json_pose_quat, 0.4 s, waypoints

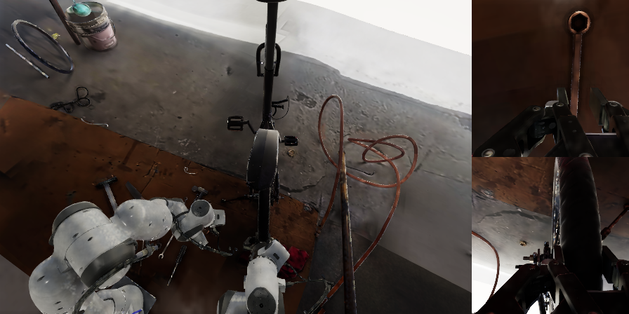R 482 -84 322, 59 18 -79, -40 91 -9, 44. L 447 170 52, 1 0 -100, 21 98 0, 31. Camera 280 -76 1227, 44 25 -86, 49 -87 0
{"right": {"position": [0.482, -0.084, 0.322], "rotation": [0.326, -0.209, 0.922, 0.026], "gripper": 0.044}, "left": {"position": [0.447, 0.170, 0.052], "rotation": [0.005, 0.104, 0.995, 0.001], "gripper": 0.031}}

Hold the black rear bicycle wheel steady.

{"right": {"position": [0.483, -0.086, 0.322], "rotation": [0.326, -0.205, 0.922, 0.025], "gripper": 0.003}, "left": {"position": [0.445, 0.171, 0.025], "rotation": [-0.004, 0.101, 0.995, 0.001], "gripper": 0.030}}
